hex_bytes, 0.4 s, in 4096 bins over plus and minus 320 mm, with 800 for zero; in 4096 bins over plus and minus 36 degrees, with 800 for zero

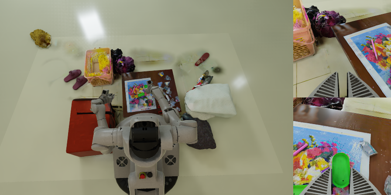R 2 1443 861, -22 79 56, 93 0 37, 36. L -340 1352 731, 20 72 67, 96 -1 -28, 17. Camera 1484, 0 89 46, 100 0 0

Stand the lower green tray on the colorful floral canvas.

7CD800837800800800C84800800800800800800D94
